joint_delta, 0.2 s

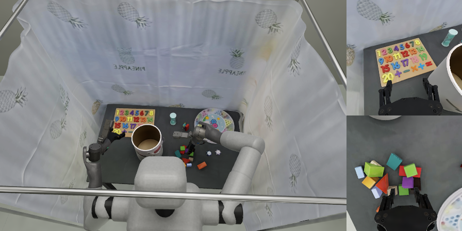R joints 90 29 -128 -81 61 34 30, 429 -113 70, 0 21 -98, 98 -18 -3, 45. L joints 7 24 -18 -116 -8 57 -32, 471 329 211, 79 -20 -58, -25 -97 -1, 72. Camera -121 -33 1366, 53 2 -85, 4 -100 0

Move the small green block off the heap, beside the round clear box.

R504471491536466459540499
